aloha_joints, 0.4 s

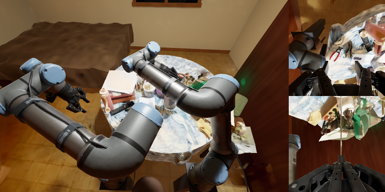R joints -46 -118 -61 -150 58 -9, 512 -152 350, -14 -89 -43, 96 -23 15, 2. L joints -28 -71 -99 -119 80 -29, 279 412 352, 1 -38 -92, 100 4 0, 63. Camera -125 64 937, 64 3 -77, 3 -100 -2
[-0.481, -1.244, -1.731, -2.083, 1.390, -0.501, 0.72, -0.794, -2.053, -1.064, -2.626, 1.014, -0.164, 0.02]

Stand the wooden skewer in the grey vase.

[-0.481, -1.244, -1.731, -2.083, 1.390, -0.501, 0.72, -0.755, -2.170, -1.034, -2.854, 0.892, -0.081, 0.00]
